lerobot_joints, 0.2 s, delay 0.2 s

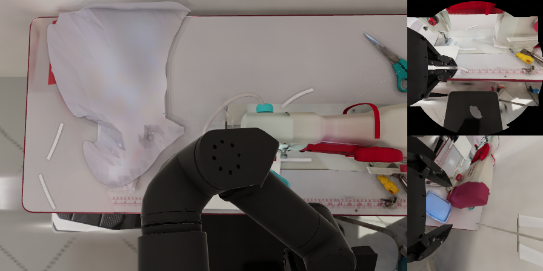R joints 50 -15 -60 -138 -24 38 57, 262 -441 204, 74 32 -59, 38 -92 -2, 108. L joints -78 4 -124 -124 125 48 88, 181 1 50, 41 -3 -91, -91 0 -41, 9. Camera 301 194 850, 7 3 -100, 1 -100 -3
{"right_j1.pos": 50.5, "right_j2.pos": -14.7, "right_j3.pos": -59.5, "right_j4.pos": -138.4, "right_j5.pos": -24.1, "right_j6.pos": 37.9, "right_j7.pos": 57.0, "right_grip.pos": 100, "left_j1.pos": -77.6, "left_j2.pos": 4.3, "left_j3.pos": -123.8, "left_j4.pos": -124.0, "left_j5.pos": 124.9, "left_j6.pos": 47.9, "left_j7.pos": 88.2, "left_grip.pos": 8}

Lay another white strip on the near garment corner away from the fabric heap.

{"right_j1.pos": 50.5, "right_j2.pos": -14.7, "right_j3.pos": -59.5, "right_j4.pos": -138.4, "right_j5.pos": -24.1, "right_j6.pos": 37.9, "right_j7.pos": 57.0, "right_grip.pos": 100, "left_j1.pos": -77.8, "left_j2.pos": 3.4, "left_j3.pos": -125.6, "left_j4.pos": -123.1, "left_j5.pos": 123.0, "left_j6.pos": 46.5, "left_j7.pos": 86.5, "left_grip.pos": 0}
